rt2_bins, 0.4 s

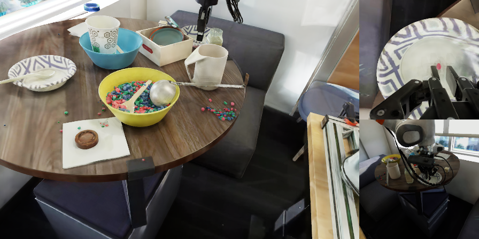R 570 -296 31, 0 0 -100, -17 99 0, 16. Camera 362 524 382, 21 -71 -67, -92 -37 10

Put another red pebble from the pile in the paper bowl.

0 124 134 148 128 128 128 205
